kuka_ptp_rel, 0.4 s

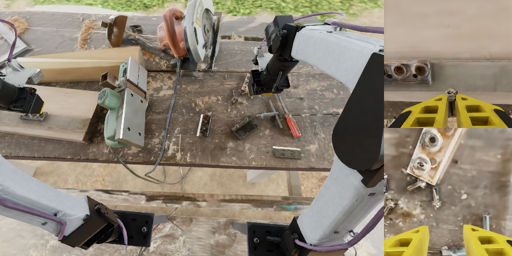R joints 7 118 90 -52 -1 -2, 425 -173 53, 16 4 -99, 16 -99 -1, 31. L joints 44 113 93 -64 4 46, 293 501 103, 13 3 -99, -3 -100 -3, 6. Camera 52 3 556, 42 7 -91, 8 -100 -4

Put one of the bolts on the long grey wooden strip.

R: PTP_REL {A1 0.64, A2 1.90, A3 -3.44, A4 5.15, A5 0.24, A6 -0.27}
R: GRIP(30.8)
L: PTP_REL {A1 0.31, A2 1.47, A3 -4.76, A4 2.60, A5 -0.03, A6 0.25}
L: GRIP(0.0)
